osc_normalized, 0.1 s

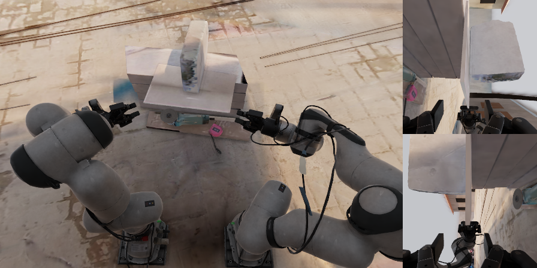R 420 -175 312, 35 94 1, 1 1 -100, 59. L 449 277 313, 47 -88 -1, 0 0 100, 60. Camera -140 -28 1172, 48 1 -88, 2 -100 0

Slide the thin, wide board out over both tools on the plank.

[-0.003, -0.001, -0.001, 0.000, 0.000, 0.000, -0.35, 0.000, 0.000, 0.000, 0.000, 0.000, 0.000, -0.34]
